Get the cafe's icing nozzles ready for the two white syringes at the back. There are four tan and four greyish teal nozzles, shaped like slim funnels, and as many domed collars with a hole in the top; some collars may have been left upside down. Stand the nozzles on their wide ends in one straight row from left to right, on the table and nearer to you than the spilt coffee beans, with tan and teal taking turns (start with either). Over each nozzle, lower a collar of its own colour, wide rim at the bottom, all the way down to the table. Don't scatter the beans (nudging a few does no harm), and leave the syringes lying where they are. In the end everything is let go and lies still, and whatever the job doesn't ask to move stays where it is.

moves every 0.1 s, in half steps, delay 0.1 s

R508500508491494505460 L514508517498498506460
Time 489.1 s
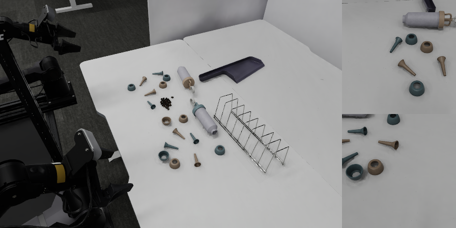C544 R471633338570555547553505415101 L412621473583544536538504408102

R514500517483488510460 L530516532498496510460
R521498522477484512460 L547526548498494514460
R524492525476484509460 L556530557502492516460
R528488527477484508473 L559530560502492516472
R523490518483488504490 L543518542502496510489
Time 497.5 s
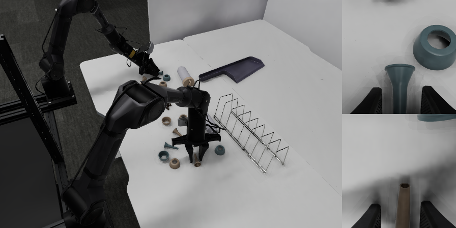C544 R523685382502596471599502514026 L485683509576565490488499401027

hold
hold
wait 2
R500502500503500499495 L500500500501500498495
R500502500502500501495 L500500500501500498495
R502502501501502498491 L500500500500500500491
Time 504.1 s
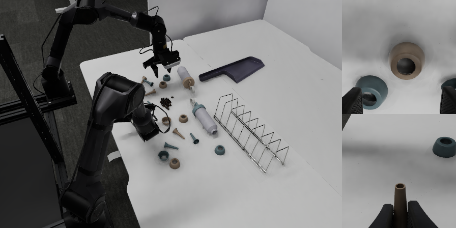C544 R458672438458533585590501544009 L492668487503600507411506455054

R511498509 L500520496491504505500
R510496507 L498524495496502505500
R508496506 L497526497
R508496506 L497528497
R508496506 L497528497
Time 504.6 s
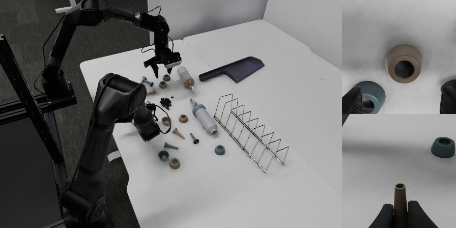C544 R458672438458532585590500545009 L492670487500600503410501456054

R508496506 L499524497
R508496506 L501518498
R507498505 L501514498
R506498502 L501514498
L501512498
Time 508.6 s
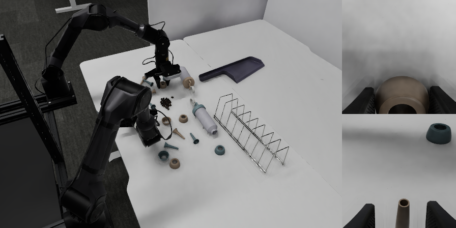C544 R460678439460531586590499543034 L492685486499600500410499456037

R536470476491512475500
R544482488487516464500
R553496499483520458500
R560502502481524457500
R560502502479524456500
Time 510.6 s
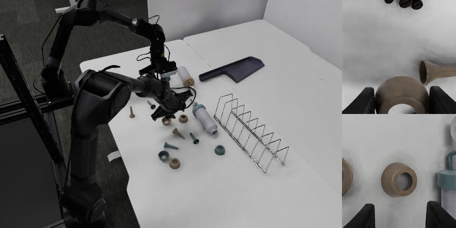C544 R508670426529585544583455532034 L487675477497600500410498456037

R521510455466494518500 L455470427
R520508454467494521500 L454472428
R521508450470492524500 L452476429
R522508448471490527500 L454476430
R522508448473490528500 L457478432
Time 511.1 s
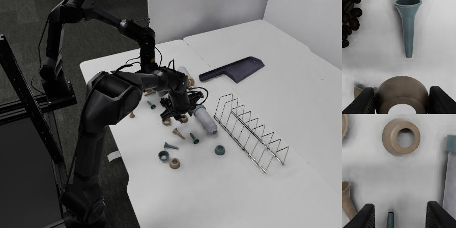C544 R515669418517595526586473543034 L476670461493600501411494455037

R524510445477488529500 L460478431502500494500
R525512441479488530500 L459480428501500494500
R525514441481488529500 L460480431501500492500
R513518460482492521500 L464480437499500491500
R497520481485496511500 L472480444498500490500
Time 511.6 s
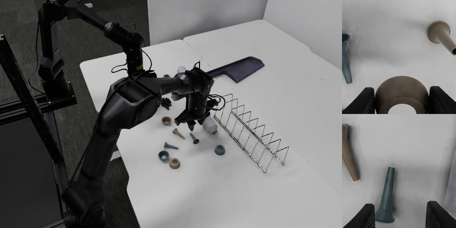C544 R524671408500599515586492551034 L466668446494600502410496456037

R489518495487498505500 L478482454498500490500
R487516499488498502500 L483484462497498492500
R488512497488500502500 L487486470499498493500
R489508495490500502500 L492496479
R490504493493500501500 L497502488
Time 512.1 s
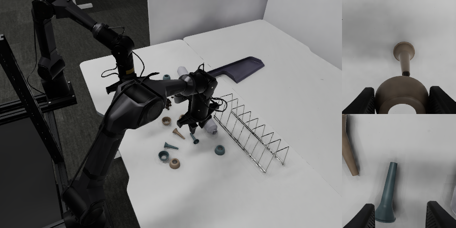C544 R524674408498599510585496552034 L462666439498600501410498457037

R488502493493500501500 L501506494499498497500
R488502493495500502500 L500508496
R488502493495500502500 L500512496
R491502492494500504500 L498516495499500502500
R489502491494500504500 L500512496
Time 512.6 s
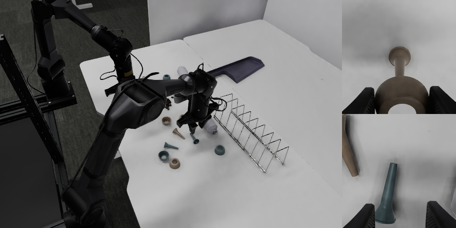C544 R524674408498600509585497552034 L461668437499600501410499457037

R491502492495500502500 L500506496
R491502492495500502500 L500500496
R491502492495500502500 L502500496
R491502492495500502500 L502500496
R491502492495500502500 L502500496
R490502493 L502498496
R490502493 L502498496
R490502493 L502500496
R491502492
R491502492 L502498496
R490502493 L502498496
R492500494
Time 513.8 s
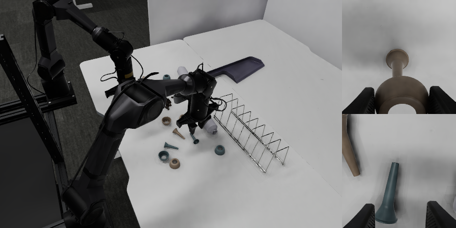C544 R524674408498600509585497552034 L460669437498600501410498457037

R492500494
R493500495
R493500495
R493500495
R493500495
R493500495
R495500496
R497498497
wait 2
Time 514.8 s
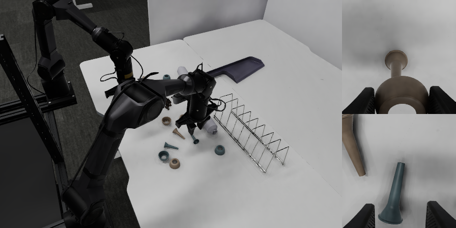C544 R523674407497600507585499552034 L460669437498600501410498457037

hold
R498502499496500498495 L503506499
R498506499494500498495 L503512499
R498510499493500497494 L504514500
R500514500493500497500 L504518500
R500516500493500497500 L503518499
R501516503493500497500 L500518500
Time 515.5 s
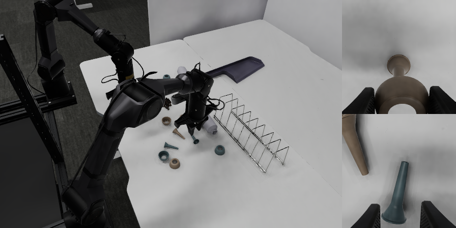C544 R522675407499600503585499552027 L461671437498600500410498457037

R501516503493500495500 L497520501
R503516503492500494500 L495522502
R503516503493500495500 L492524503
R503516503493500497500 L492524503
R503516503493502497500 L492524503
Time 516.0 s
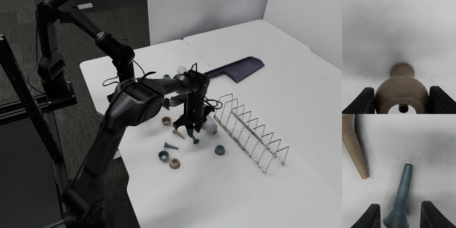C544 R522678407502600498585500553027 L462674436499600500410499457037

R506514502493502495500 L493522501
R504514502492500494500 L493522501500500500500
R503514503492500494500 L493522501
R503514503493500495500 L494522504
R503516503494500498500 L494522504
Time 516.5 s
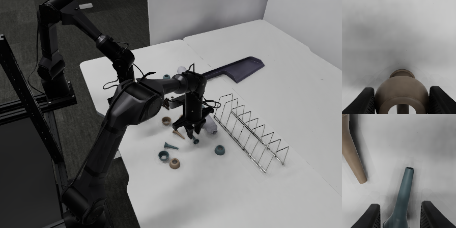C544 R522680407505600493585500552027 L462677436499600500410499457037

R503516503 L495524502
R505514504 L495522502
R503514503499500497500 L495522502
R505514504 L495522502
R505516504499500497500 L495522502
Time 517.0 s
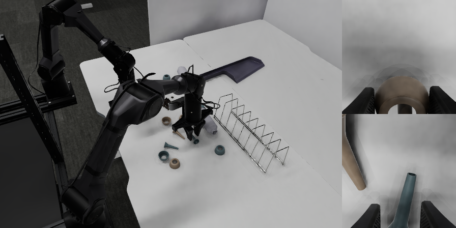C544 R522682407506599490585501552027 L462681436499600500410499457037

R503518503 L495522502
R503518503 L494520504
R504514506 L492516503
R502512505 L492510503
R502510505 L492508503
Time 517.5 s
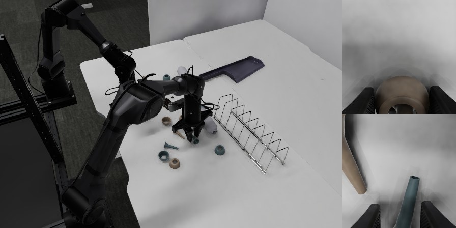C544 R521684406506599488585501552027 L463684436499600500410499457037

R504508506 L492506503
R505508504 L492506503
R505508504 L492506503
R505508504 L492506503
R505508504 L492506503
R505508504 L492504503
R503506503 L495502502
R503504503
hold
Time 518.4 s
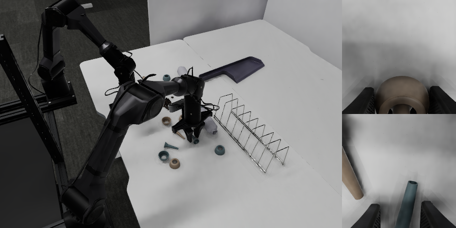C544 R522685407506599488585501552027 L462685436499600500410499457037

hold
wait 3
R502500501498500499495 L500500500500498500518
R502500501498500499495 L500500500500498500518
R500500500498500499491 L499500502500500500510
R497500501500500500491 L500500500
